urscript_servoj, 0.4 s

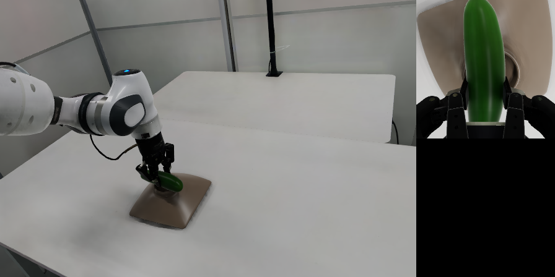R joints 0 7 10 -117 -3 125 -79, 566 89 95, 0 -2 -100, 100 -2 0, 43. Camera 119 -535 677, 63 57 -53, 57 -80 -18
servoj([-0.0001, 0.1288, 0.1671, -2.0431, -0.0453, 2.1869, -1.3732])
rq_move(133)

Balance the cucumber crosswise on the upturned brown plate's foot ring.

servoj([-0.0053, 0.1471, 0.1720, -2.0264, -0.0311, 2.1946, -1.3933])
rq_move(247)
